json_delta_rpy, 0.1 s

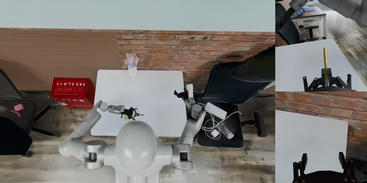R 463 -325 166, 78 21 -58, 26 -96 0, 71. L 266 10 153, -15 -97 -19, -99 16 -1, 5. Camera 47 7 1317, 33 1 -94, 2 -100 0

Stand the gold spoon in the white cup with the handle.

{"left": {"position": {"x": 0.5, "y": 2.4, "z": -7.1}, "grip": 0.00}}
